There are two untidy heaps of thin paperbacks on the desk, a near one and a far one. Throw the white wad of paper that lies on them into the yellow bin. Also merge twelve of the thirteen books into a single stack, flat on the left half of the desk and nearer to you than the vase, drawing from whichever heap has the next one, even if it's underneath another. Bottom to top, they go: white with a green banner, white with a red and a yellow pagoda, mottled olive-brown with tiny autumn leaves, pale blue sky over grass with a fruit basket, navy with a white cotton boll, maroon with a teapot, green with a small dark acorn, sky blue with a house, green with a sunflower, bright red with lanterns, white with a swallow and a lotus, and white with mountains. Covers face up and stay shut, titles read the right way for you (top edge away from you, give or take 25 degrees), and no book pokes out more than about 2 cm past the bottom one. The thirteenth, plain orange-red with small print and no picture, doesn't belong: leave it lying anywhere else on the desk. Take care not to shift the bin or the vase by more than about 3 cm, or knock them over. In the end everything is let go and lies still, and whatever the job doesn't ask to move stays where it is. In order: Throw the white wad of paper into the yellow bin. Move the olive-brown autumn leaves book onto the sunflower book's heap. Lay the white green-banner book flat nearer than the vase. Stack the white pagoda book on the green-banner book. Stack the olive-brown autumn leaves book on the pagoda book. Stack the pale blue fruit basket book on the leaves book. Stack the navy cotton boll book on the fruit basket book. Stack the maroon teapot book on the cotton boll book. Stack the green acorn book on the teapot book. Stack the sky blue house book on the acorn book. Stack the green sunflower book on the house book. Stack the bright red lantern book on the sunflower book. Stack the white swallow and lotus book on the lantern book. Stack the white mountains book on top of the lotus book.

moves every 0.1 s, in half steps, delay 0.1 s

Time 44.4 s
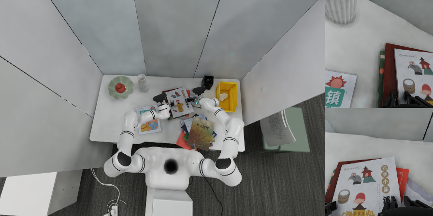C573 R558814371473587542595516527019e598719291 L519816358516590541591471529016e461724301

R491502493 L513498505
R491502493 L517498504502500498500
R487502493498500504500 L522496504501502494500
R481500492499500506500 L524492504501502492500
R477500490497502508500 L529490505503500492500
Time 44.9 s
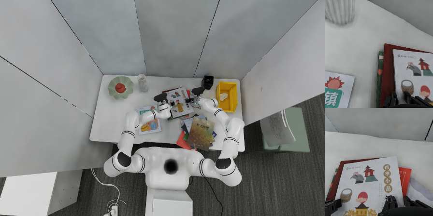C573 R557813370473587542595516527019e599719290 L520817359515590541591471529015e463723301

R469498489497500508500 L535488506503500490500e507488507
R465494488497500510500 L539482506503504488500e503486510
R462492486495500513500 L543476508505504485500
R465482488495498513500 L543468506507504485500
R465472492495500515500 L544460501505506485500
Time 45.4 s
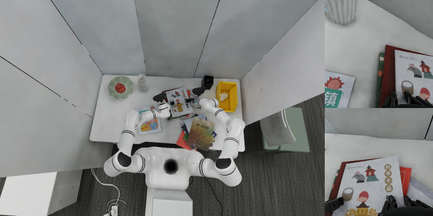C573 R557813369472586542595519525021e599719290 L520816360516589542590469531018e462722302

R463464492497498514500 L540456500505506485500
R461462492497498512500 L540452500503504486500
R463474492497498510500 L540464502503506488500
R461486492499498510500 L540476502503506490500
R461492492499498510500 L540482500503506490500
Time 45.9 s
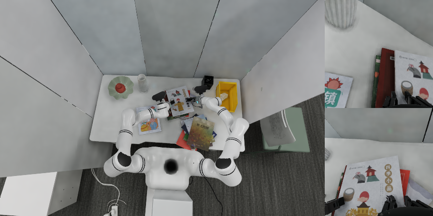C573 R557807369469586541594522524021e602716290 L520810361519588543589466531018e458720303

R463494492499498508500 L542482500503506490500
R463494492499498508500 L542482500503506490500
R463494492499496508500 L542482500503506490500
R463492492499496508500 L542482500503506490500
R463492492499498508500 L542482500503506490500
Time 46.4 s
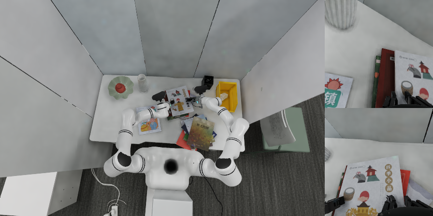C573 R557807369469586541594522525021e603716290 L520810361519588543589466531018e458720303

R463494492499498508500 L542482498503506490500
R463494492499498508500 L542482498503506490500
R463494492499498508500 L542484498503506490500
R463494492499498508500 L542484498503506490500
R454492487499498508500 L533480493503506490500
